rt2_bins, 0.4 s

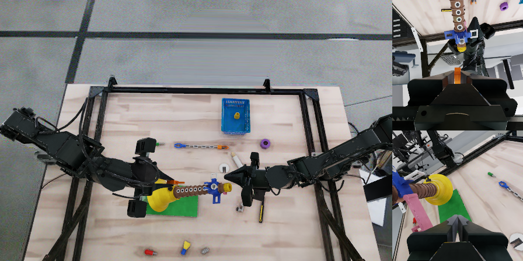R -58 -74 167, 12 92 -36, 85 -28 -44, 0. L -123 96 349, 0 -83 -55, 99 -8 13, 9. Camera -296 25 1045, 42 0 -91, 1 -100 0

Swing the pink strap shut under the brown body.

0 128 128 128 128 128 128 255 123 118 114 129 133 132 255
